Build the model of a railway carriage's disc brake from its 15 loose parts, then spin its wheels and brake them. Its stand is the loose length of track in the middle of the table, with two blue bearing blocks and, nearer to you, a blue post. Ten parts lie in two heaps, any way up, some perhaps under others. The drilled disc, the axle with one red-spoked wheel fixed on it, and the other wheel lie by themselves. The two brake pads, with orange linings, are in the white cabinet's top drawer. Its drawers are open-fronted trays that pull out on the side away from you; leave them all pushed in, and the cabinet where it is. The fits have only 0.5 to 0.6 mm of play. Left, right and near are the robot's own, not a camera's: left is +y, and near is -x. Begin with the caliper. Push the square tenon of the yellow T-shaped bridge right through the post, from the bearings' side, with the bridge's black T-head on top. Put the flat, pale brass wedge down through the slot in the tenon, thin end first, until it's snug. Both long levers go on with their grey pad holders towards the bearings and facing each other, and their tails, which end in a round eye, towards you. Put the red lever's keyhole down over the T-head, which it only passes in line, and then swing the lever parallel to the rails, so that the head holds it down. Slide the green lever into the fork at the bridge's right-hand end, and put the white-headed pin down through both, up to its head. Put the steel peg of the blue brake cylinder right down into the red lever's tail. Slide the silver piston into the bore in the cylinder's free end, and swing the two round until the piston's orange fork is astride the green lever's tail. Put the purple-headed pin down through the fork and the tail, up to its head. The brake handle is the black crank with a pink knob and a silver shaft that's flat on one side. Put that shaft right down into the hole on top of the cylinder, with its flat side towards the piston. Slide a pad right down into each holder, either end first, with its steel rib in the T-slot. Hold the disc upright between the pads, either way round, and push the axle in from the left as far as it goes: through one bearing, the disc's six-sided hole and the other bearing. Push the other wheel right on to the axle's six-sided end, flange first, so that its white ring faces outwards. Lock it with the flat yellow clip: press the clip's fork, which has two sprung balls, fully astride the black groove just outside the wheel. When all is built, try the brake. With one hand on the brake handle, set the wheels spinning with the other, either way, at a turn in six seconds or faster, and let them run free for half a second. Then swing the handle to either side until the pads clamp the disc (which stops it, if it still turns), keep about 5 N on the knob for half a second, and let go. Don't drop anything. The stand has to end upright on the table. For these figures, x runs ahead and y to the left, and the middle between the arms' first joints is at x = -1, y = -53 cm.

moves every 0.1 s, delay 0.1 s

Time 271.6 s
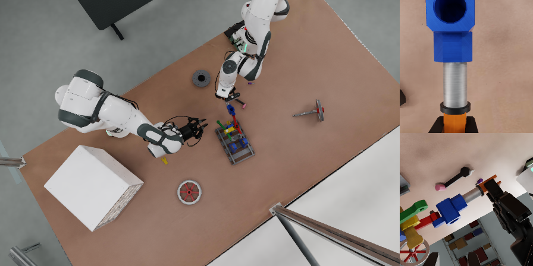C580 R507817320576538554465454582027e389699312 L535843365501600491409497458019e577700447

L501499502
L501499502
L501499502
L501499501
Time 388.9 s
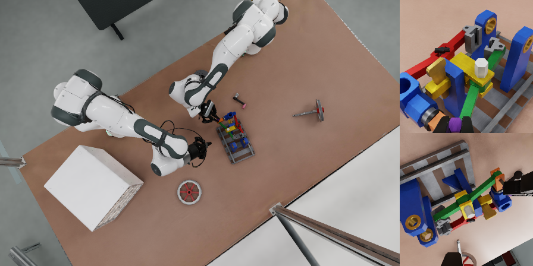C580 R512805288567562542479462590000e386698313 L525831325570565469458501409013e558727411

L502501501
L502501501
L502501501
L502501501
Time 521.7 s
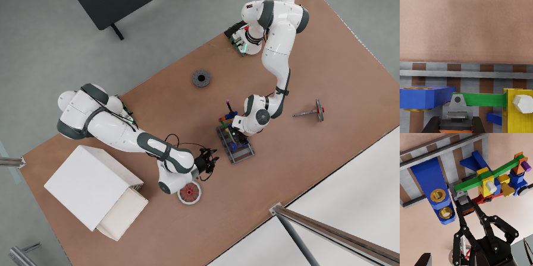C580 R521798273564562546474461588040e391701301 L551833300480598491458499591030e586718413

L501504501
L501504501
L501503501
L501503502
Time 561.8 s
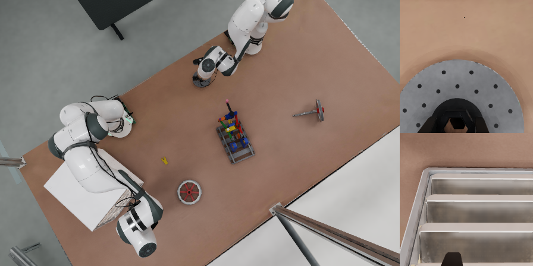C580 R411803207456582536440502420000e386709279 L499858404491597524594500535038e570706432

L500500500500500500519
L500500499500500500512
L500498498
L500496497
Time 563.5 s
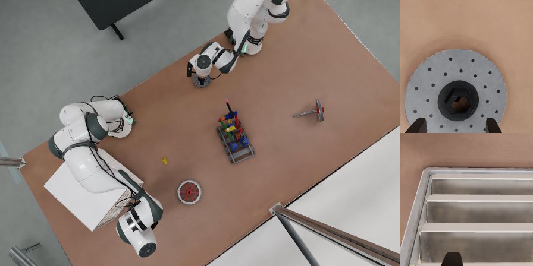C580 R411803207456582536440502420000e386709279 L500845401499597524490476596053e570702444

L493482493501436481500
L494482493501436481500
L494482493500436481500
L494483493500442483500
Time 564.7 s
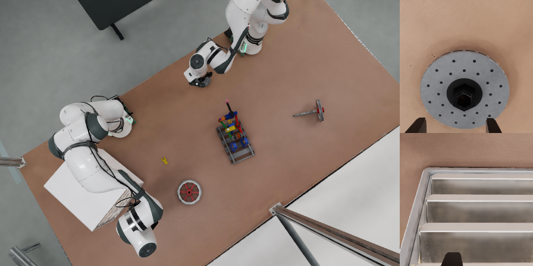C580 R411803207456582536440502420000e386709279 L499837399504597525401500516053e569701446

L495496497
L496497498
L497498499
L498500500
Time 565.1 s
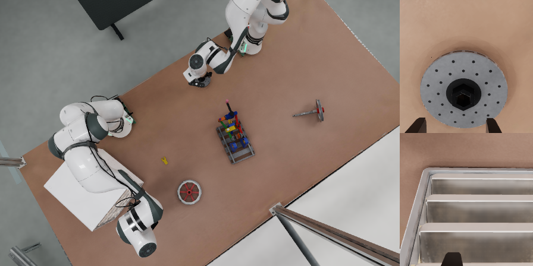C580 R411803207456582536440502420000e386709279 L498835399504597525401500516053e569701446

L499502500
L499502500
L499502501
L499502501
L499502501
L499502501
L499502501
L499502501
L499502501
L499501500
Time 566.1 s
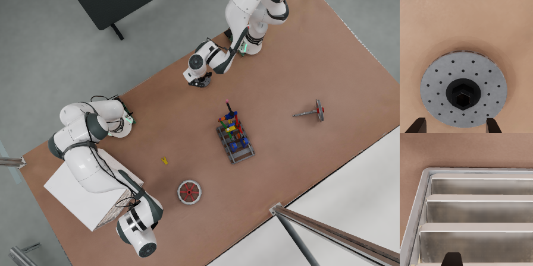C580 R411803207456582536440502420000e386709279 L498836399505597525401500516053e569701445

L498501500
hold
hold
L498499499
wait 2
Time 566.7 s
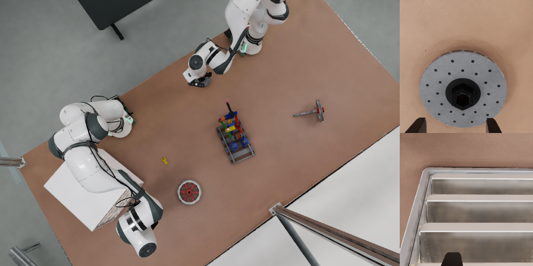C580 R411803207456582536440502420000e386709279 L498836399505597526401500516053e569701445

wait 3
L500505502
L500510503
L501521506499500501500
L501531509
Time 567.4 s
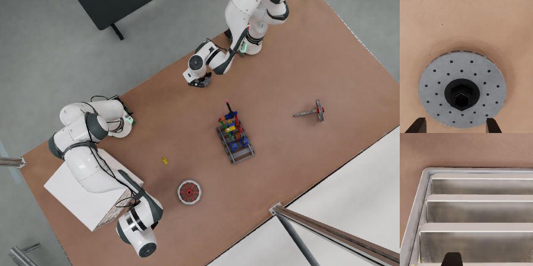C580 R411803207456582536440502420000e386709279 L497838399503596526401499516053e568702443

L503541512
L505546514497500500500
L506543512497500499500
L507538510497500498500
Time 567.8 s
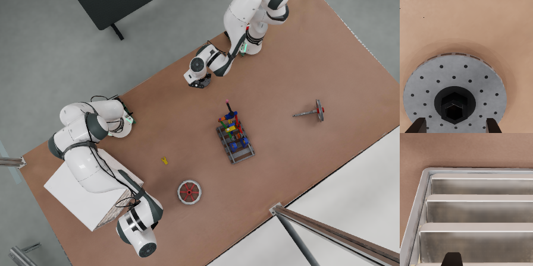C580 R411803207456582536440502420000e386709279 L497850403502596526401497517053e566705437

L507528507497500498500
L506521503497499498500
L506514501496499498500
L507510500496499498500
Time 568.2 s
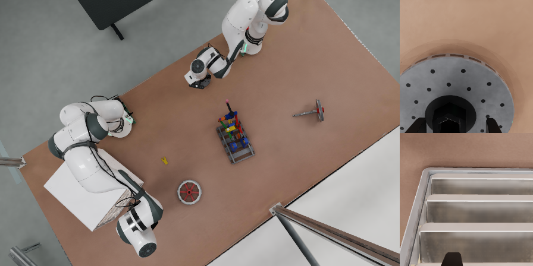C580 R411803207456582536440502420000e386709279 L497856404502596527402497517053e565707433

L507506500496499498500
L507504500496499498500
L507503500496499498500
L507502500496500498500
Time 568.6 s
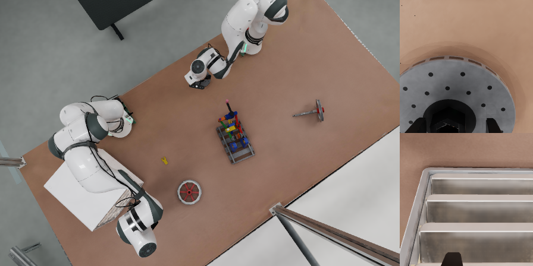C580 R411803207456582536440502420000e386709279 L497857405501596526401497517053e564708433

L507502500497500498500
L508502500497500497500
L507502500497499498500
L505500500
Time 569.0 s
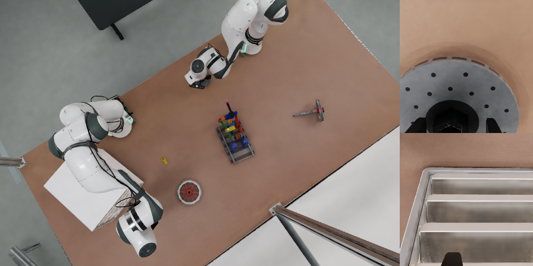C580 R411803207456582536440502420000e386709279 L498858405503597525401499517053e564708433

L503499500
L503497499
L502496498
L502496498
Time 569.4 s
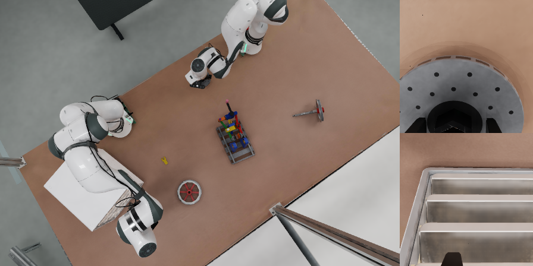C580 R411803207456582536440502420000e386709279 L498859405503597524401499516053e564707433

L501496499
L501497500
L502498501
L501499501
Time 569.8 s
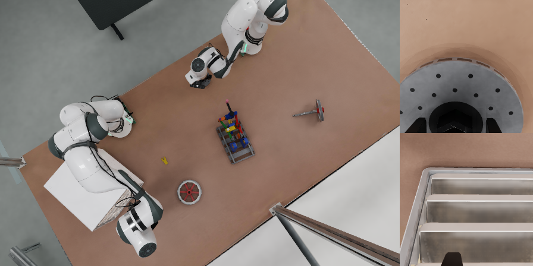C580 R411803207456582536440502420000e386709279 L499858404503597523401499516053e564707433

hold
hold
hold
L500500501501500500460
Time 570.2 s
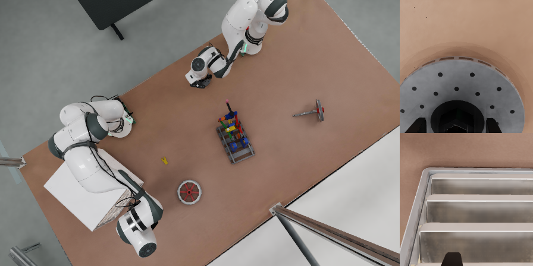C580 R411803207456582536440502420000e386709279 L499858404503597523401499516053e564707434

L500500501501500500460
L500500501501500500460
L500500501501500500465
L500500501501500500470
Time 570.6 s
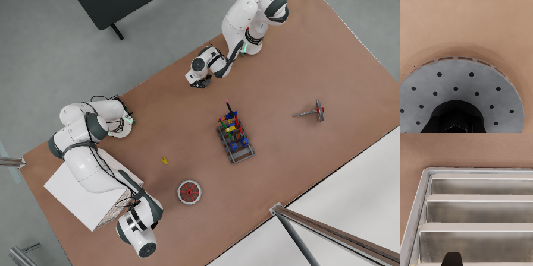C580 R411803207456582536440502420000e386709279 L499858404503597523401499516030e564707434

L500500501501500500470
L500500501501500500470
hold
hold
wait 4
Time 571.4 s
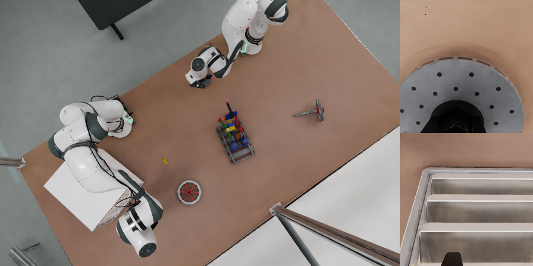C580 R411803207456582536440502420000e386709279 L499858405503597524401500516030e564707434

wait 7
L498500499
L498500499
R506499505501500500533 L498497500
R511497510502501499533 L497494500
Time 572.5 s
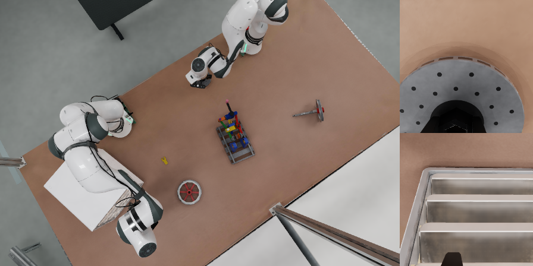C580 R411803207456582536440502420009e386709279 L499858405503597524401499516030e565707434

R526494522504501497531 L498483499
R539490534507502495517 L499472497499499500490
R556486548509504493500 L503457489495492500490
R567482556511504491500 L507446482492485500490
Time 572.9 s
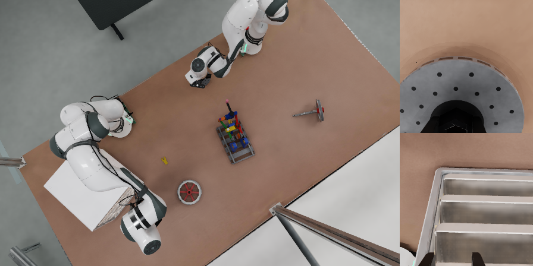C580 R421801216458581540440509420034e388709280 L498852404501597525401498512030e566704439

R571480560512505491500 L515441470487472500490
R572480561512505490500 L521441462484460500490
R572480560512505490500 L528447455482449503490
R571480559513505490500 L532452450482442506490
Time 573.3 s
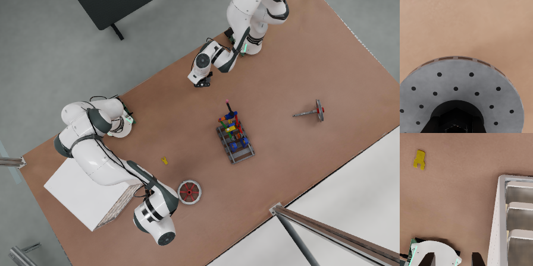C580 R442796234465580550440522423034e391708283 L500836393491599513404495473030e571700452

R571480559513505490500 L533456446483439510490
R571480558513505490500 L534457444485437512490
R572481558514505491500 L532457444488437516490
R573481558514504491500 L530456444490438519490
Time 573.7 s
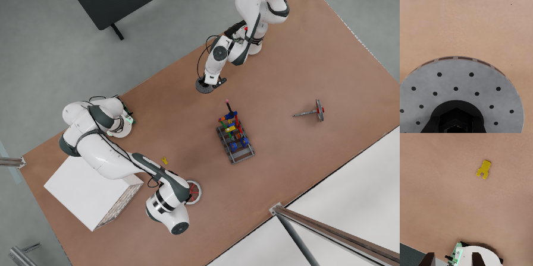C580 R462790252474577558440534428034e395709284 L508825376477597491440478423030e575697465

R574481557515504491500 L529455444493439523490
R575482556515504491500 L529454445495440526490
R576482554516505491500 L529454445498441529490
R578483553516505490500 L529454445500443532490
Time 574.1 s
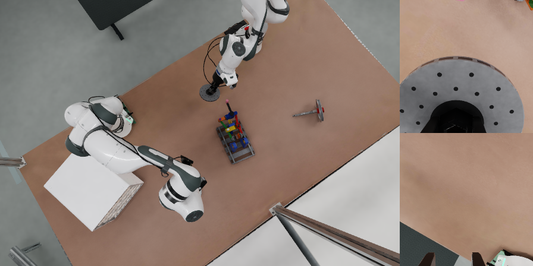C580 R481785271480572567442547433034e399710285 L516813359463588469503468405030e577697470

R580483552516506490500 L527453445503445535490
R581483552515506490500 L524452445505448538490
R581481553515505490500 L520451444507451542490
R581480553515505490500 L520451441508453544490
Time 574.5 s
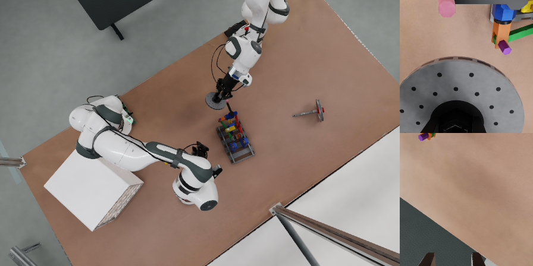C580 R499781286487566574445557439034e405714284 L523802346453574452556483419030e579697470

R575480549515505491500 L519456444508460541490
R569481543515505492500 L518463446509466539490
R555484531513505494500 L514474456508476531490
R544486521511505495500e521520493 L512484464507483523490
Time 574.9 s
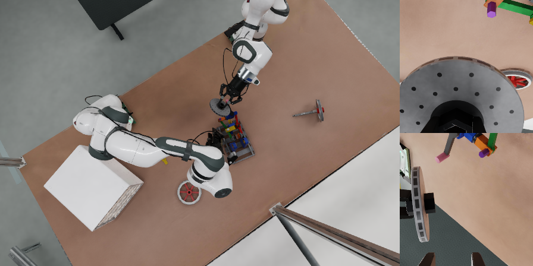C580 R517777302493560580448566446034e411718283 L527789333445556438581518445030e581696468

R531488510509504496500 L510493475506489514490
R522490503507504497500 L506498483504493508490
R516491498506504498500 L504501489503495504490
R514492497506504499500 L503501491503496502490
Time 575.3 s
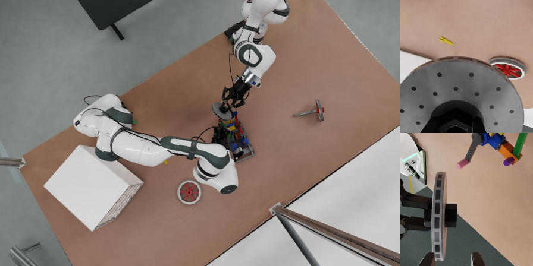C580 R521776304494558581449569448034e414721283 L529787329444552436583528451030e582696466

R513493498506504499500 L504502492502497501490
R512494499506504499500 L504502492502497501490
R510496499505503499500 L504502493
R507498499503502500500 L503502494
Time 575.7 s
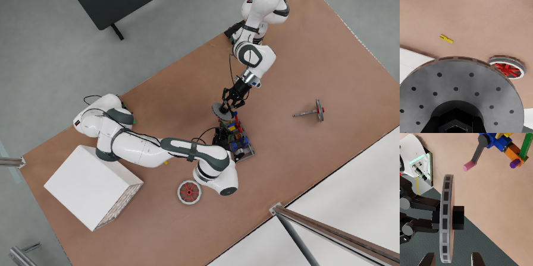C580 R523775304497555584449571452034e415721282 L529787327444552435583530453030e582696465

R505499500 L502502497
R502499500
R500498501
R499498502
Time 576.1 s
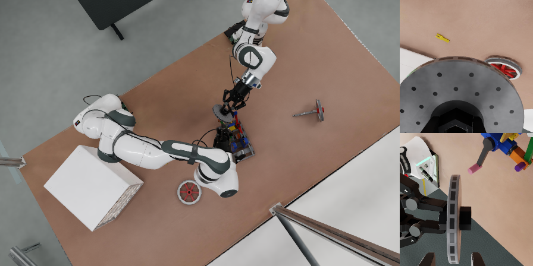C580 R525775304498553585448572454034e416723281 L530788326445553435584530454030e582696463

R498499501
R498499501
R498500500
R498500500
R498500500
R498500500
R498500500
R498500500
R498500500
R498500500
R498500500
R498500500
R498500500
R498502503
R498503506
R498508514
R498512521499499500500
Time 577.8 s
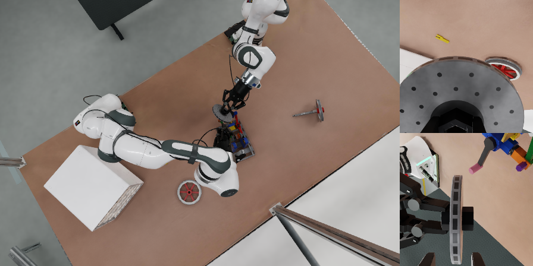C580 R525775305497553585448572453034e416722282 L530788326445553435584530454030e582696463

R499517528498499500500
R500520532
R500520530
R499518527497500499500
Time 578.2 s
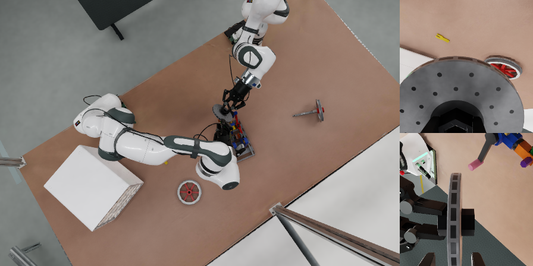C580 R525780314495554584447570452034e416721284 L530787326445553435584530454030e582696464

R498514520
R498511515
R499508510
R500506507500501497500
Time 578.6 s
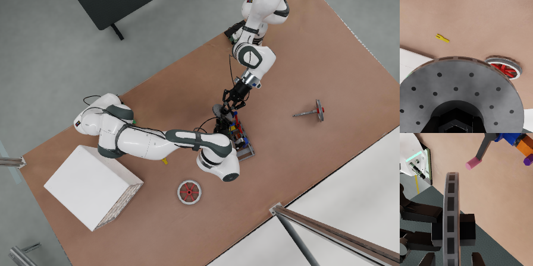C580 R524783319494555583446569451034e415720286 L530788326445553435584529454030e582696464

R501504504500501497500
R501502503500500497500
R502501502500500496500
R502500502500500496500
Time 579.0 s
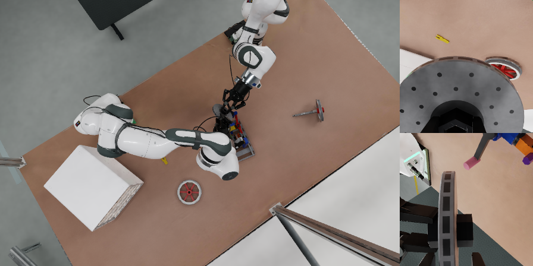C580 R524784319494555583446568451034e415719286 L530788327445553435584529454030e582696464

R502501502500500496500
R501501502
hold
hold
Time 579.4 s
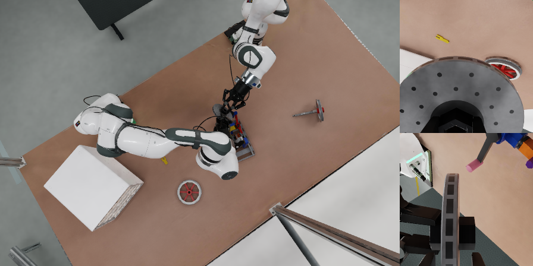C580 R524784320495555583448570451034e415719287 L530788327445553435584529454030e582696464

hold
hold
hold
hold
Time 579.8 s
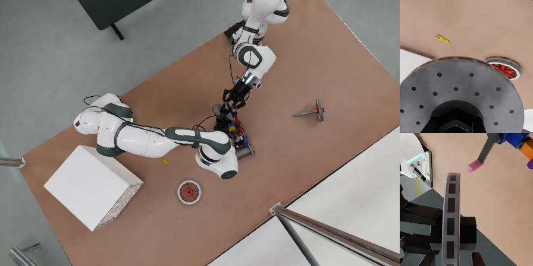C580 R524784320496555583448570451034e414718287 L530788327445553435584530454030e582696464

hold
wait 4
R500499500500500500467
R500499500500500500467
R500499500500500500470
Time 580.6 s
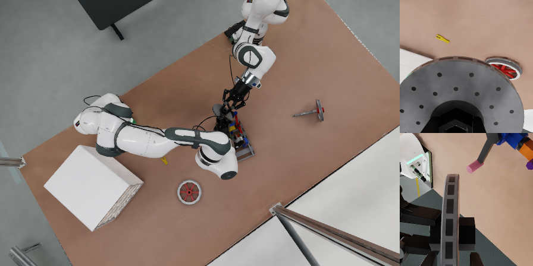C580 R524784320496555583448570451014e414718287 L530788327445553435584530454030e582696464

R499500500500500500487
R499500500500500500487
R499500500500500500487
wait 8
L501500499500500500522
L501500499500500500522
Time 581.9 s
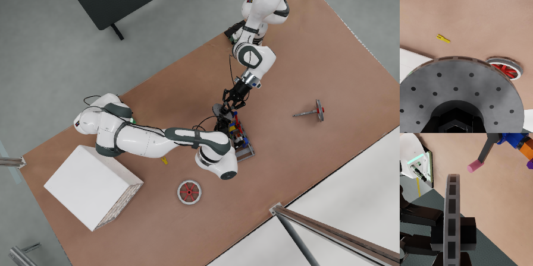C580 R524784320496555583448570451014e414718287 L530787327445553435583530454034e582696464

L501500500500500500522
L501500500500500500514
R502498500 L501500502
R502498500 L502500504
